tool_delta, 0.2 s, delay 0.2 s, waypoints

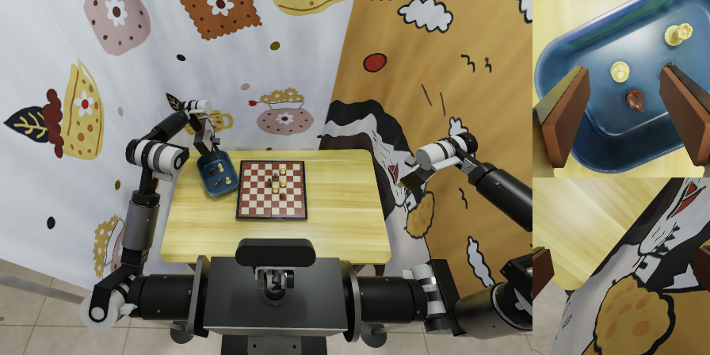R 456 814 500, 1 96 28, 76 -20 62, 74. L -259 1068 802, 26 97 -2, -2 -1 -100, 37. Camera 1222, -2 85 53, 100 2 0

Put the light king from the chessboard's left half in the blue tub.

L508498468501500501501
